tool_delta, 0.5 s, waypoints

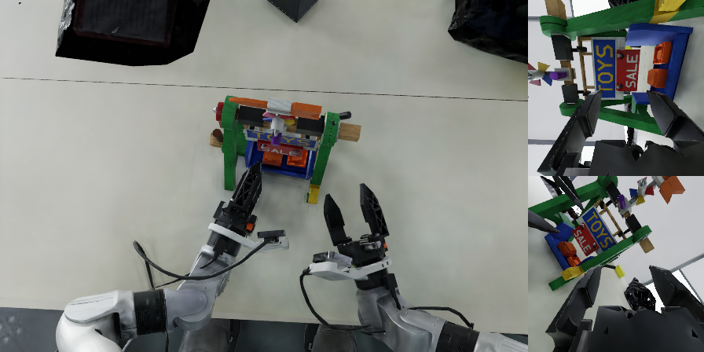R 118 704 142, -28 -15 95, 54 -84 3, 67. L -7 749 185, 41 0 91, 1 100 0, 60. Camera 834, 0 97 24, 100 0 0

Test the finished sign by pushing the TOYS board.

R500500500500500500501 L475495511518467473440
